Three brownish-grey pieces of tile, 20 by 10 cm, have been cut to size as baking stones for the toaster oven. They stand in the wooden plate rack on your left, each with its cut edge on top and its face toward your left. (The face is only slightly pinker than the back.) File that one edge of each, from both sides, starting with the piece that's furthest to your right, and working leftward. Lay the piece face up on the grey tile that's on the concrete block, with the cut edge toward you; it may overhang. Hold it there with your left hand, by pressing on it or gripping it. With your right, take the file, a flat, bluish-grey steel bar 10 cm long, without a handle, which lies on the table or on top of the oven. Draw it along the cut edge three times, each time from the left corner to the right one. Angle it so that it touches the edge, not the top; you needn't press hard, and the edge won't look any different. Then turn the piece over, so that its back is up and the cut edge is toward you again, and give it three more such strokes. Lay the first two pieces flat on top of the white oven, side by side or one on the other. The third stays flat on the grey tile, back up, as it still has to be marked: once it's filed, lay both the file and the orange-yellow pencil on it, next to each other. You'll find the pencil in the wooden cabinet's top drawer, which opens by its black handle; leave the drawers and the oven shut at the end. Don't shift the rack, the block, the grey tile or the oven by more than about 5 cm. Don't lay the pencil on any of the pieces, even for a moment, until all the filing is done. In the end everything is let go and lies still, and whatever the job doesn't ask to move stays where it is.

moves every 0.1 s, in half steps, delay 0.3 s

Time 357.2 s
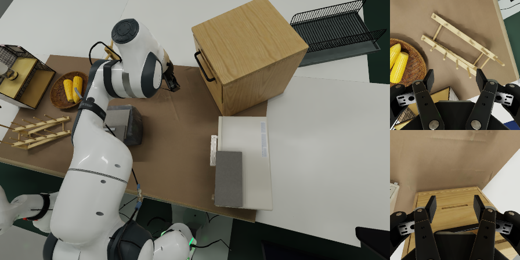C568 R456654362507596527462477590060e435599224 L241657343500600500435500424070e214606227

hold
hold
hold
hold
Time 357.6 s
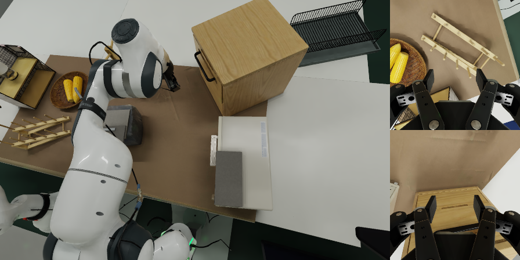C568 R456654362507596527462477590060e435599224 L241657343500600500435500424070e214606227

hold
hold
hold
hold
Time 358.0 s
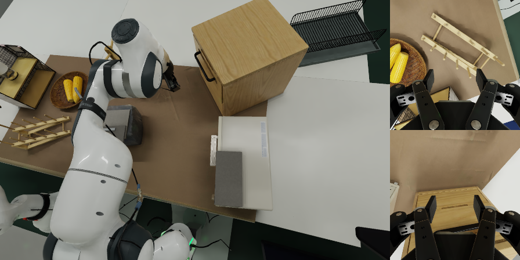C568 R456654362507596527462477590060e435599224 L241657343500600500435500424070e214606227

hold
hold
hold
hold
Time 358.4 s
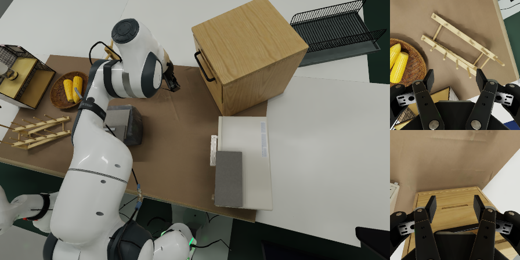C568 R456654362507596527462477590060e435599224 L241657343500600500435500424070e214606227

done
